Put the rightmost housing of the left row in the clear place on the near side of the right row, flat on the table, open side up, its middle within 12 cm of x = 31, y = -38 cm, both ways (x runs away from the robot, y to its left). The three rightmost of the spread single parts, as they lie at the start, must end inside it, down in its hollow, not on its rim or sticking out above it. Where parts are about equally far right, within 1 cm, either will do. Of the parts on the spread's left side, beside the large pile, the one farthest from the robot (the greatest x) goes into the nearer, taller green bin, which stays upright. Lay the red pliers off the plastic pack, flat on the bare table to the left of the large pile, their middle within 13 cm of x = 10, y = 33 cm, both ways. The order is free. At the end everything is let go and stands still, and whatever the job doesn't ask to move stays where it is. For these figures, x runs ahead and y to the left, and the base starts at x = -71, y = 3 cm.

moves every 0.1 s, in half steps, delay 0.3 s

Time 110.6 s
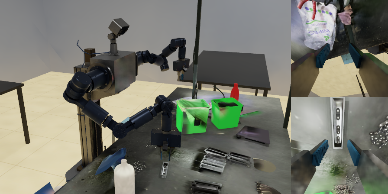C520 R530715581499600500401499516040e469668575 L572667801500600503430502428041e535629839 E500537

L574540476480506498500e515520485
L585552480479508496500e516524482
L592564488481508495500e519524479
L595574495486508493500e524524475
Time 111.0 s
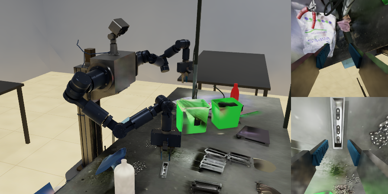C520 R530715581499600500401499516040e469668575 L583672797500600492427494432041e537631837 E500537

L593582505492512490500e525524472
L586588514496512491500e525522470
L575590523501512491500e523520471
L562588529505514491500e521518472
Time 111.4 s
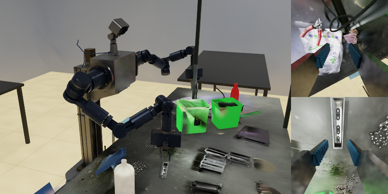C520 R530715581499600500401499516040e469668575 L603687796503598479421490439041e541637833 E500537

L549578529508514492500e520514474
L535564527508514494500e517510478
L524548520509510496500e513508484
L514528512506506498500e507504491
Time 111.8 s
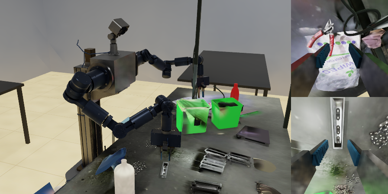C520 R529715581499600500401499516040e469668575 L618706801507598480415496448041e545641827 E500537

L504510505e503502497
hold
hold
hold
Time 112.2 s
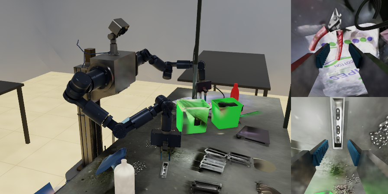C520 R529715581499600500401499516040e469668575 L622715805509598485411501454041e548642824 E500537

hold
L500510496
L499522492500502500500
L498526490
L499526492500504500500
L498526496
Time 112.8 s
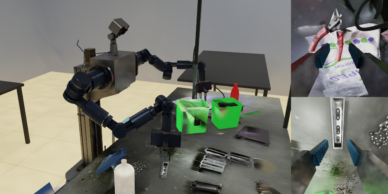C520 R529715581499600500401499516040e469668575 L623716804509598484411501455041e548643823 E500537

L499524498
L500516500
L500514500
L500516500
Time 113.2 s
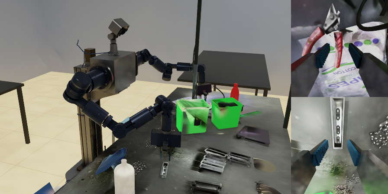C520 R529715581499600500401499516040e469668575 L623722803509598484410501456041e548645822 E500537

L498516501
L500508500500500500460
L500502500500500500460
L500500500500500500478
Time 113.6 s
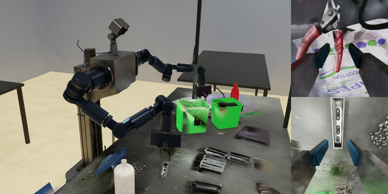C520 R529715581499600500401499516040e469668575 L623725803509598484410501456041e548646821 E500537

L500500500500500500480
L500500500500500500480
L500500500500500500480
L500488500
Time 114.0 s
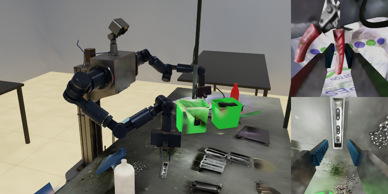C520 R529715581499600500401499516040e469668575 L622726803508598484410501456021e548647821 E500537

L500476500
L500478500
L500476500
L500474500
L501476502
L501488502
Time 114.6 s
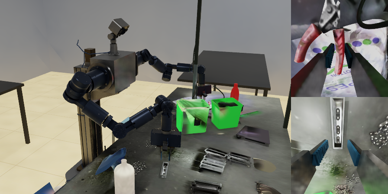C520 R529715581499600500401499516040e469668575 L622723803508598485410501457021e548646822 E500537

hold
hold
hold
L497496499e499498503
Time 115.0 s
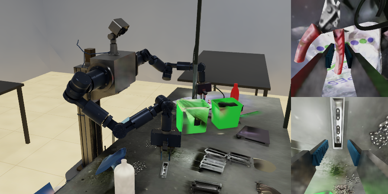C520 R529715581499600500401499516040e469668575 L622719803508598485410501457021e548644823 E500537

L492486501502504499490e494494511
L483474505504510498490e489488520
L473466507504516498490e482482529
L461458505506522500490e478474535
L449450502509528501490e477468538
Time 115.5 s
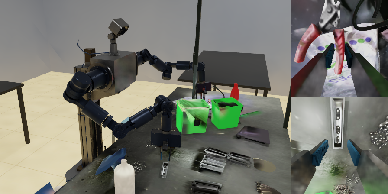C520 R529715581499600500401499516040e469668575 L621716803509599485409502459021e547643824 E500537

L435448499512532502490e473462539
L420450496515536505490e473454539
L409454495516540508490e477446533
L399456492518544512490e480442530
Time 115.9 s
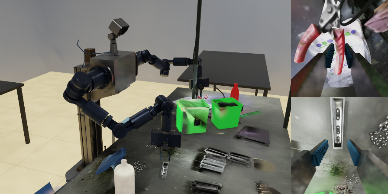C520 R529715581499600500401499516040e469668575 L612706803507599489403504477021e542637832 E500537

L391460493521546513490e483440522
L386466497521546515490e485442517
L386472502523544519490e491444510
L392474506521540519490e497446503
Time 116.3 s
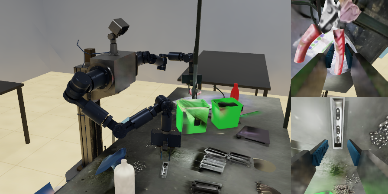C520 R529715581499600500401499516040e469668575 L591696801498600500400498509021e537626839 E500537

L405476511518536516490e496452502
L423480513517530515490e499462498
L440486512514522512490e503474497
L470490506506512504490e497482499
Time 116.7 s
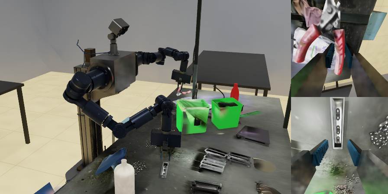C520 R529715581499600500401499516040e469668575 L568689802489598518409482539021e535614841 E500537

L487500505504504505490e502492499
hold
R501504502e494496500 L494508500
Re492490501
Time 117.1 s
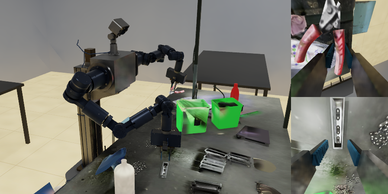C520 R529715581499600500401499516040e469668575 L557686804486595527417473549021e535609841 E500537

R500496500 L498496501e503510507
Le501516508
L494504502e505508507
hold
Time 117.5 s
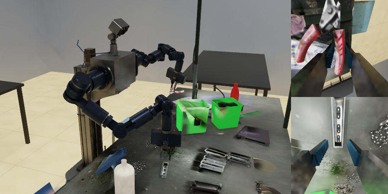C520 R530715582499600501401499516040e469668575 L557686803485595528417473549021e535607840 E500537

hold
hold
L500500500e497506503
L498508501498500501490e493510505
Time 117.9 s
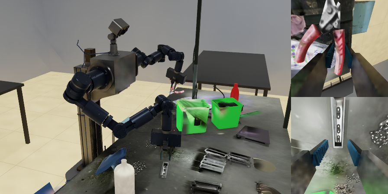C520 R530715582499600501401499516040e469668575 L557687804485595528417472549021e534609840 E500537

L494522502496502502490e493516509
L498530501494504502490e491520510
L497538497493504503490e493526509
L492546490491506504490e494536511
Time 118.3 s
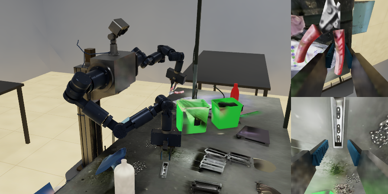C520 R530715582499600501401499516040e469668575 L556688804484595527418472550021e534610840 E500537

L490552480489510505490e496546510
Re494496500 L493560468486512502490e499554507
Re487484501 L491562458484516502490e502558504
Re488482503 L494560433477522503490e505566496
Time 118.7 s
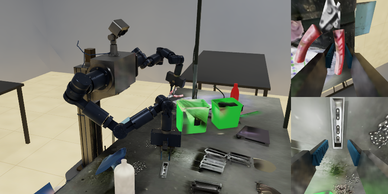C520 R529715581499600500401499516040e470669575 L555696802483596522421473555021e532616842 E500537

R498496501 L491560415475526502490e510568487
L489550416478524500490e510558483
L486540415478526500490e513552479
L485532413478526498490e512548478
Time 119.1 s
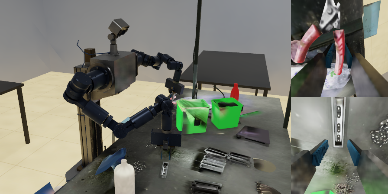C520 R530715582500600501401499516040e469668575 L553710793482598512430479568021e533628842 E500537

L487526417480524498490e513542475
L486518426484524498490e515536474
L489510437486520497490e514528477
L493506451488514498490e510518483
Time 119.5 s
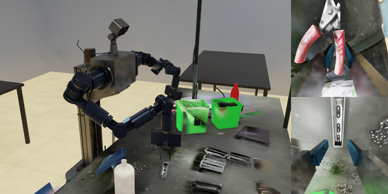C520 R530715582499600501401499516040e469668575 L550719775484599500445491583021e535639837 E500537

L495504472494508500490e506510489
L498500490e502504495
hold
hold
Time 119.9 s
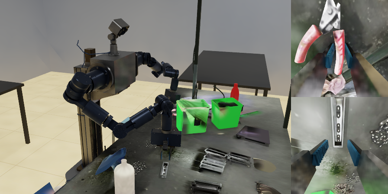C520 R530715582499600501401499516040e469668575 L547721762484598493456500590021e538645833 E500537

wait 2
L500508500
L500516500
L500520500
L500520500
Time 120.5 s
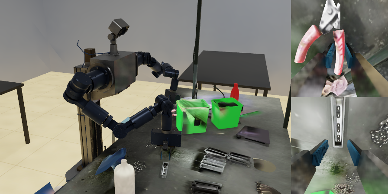C520 R530715582499600501401499516040e469668575 L547721761484598492457501590021e538646833 E500537

L500518500
L500518500
L498510501500500500518
L498502501500500500518
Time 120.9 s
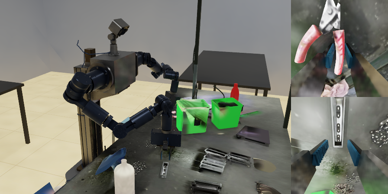C520 R530715582499600501401499516040e469668575 L548726761485598492457501590021e537648832 E500537

L500500500500500500510
hold
hold
hold
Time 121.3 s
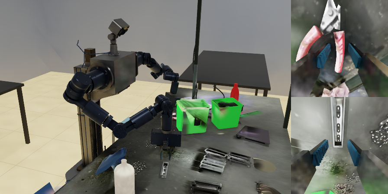C520 R530715582499600501401499516040e469668575 L547728762485598492457501590039e537649832 E500537

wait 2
L500488500
L500476500
L500472500
L500470500e512474504
L500470500500500500521e512472504
L502472499502500499521
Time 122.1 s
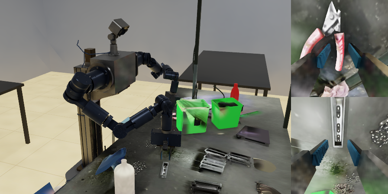C520 R530715582499600501401499516040e469668575 L547725761484598492457501590039e537647832 E500537

L500478500502500499505
L500478500
L500474500
L500476500e507472506
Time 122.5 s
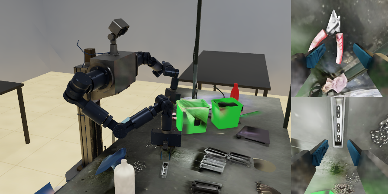C520 R530715582499600501401499516040e469668575 L547719761485599492457500590060e540643833 E500537

L502486499e504478505
L503496501
hold
hold
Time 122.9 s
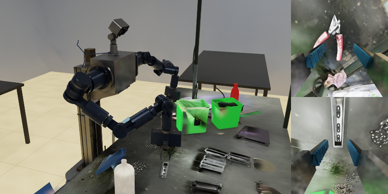C520 R530715582499600501401499516040e469668575 L547714761485599493457500590060e541640833 E500537

hold
hold
hold
hold
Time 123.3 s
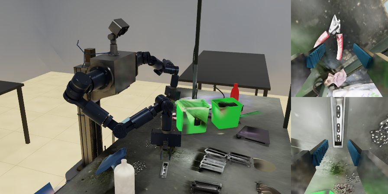C520 R530715582499600501401499516040e469668575 L548714761485599493457500591060e541639833 E500537

hold
hold
hold
hold
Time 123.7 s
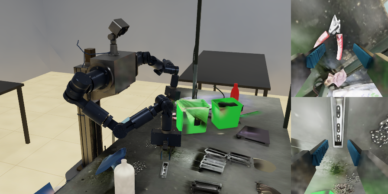C520 R530715582499600501401499516040e469668575 L548714761485599493457500590060e541639833 E500537

hold
hold
hold
hold
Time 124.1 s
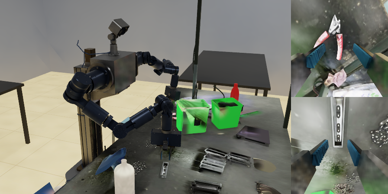C520 R530715582499600501401499516040e469668575 L548714761485599493457500590060e541639833 E500537

done
